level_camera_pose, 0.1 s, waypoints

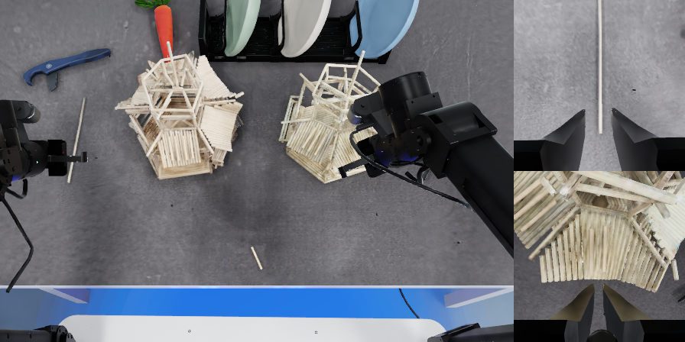R 205 708 329, -13 94 31, 92 -1 40, 8. L -354 763 352, 1 87 49, 100 0 -1, 21. Camera 848, 2 92 39, 100 -2 0
R551677332487594531592499540008 L411691338501587549600500499021

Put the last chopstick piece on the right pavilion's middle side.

R542678313488595529592500539013 L412691338500587549600500500022
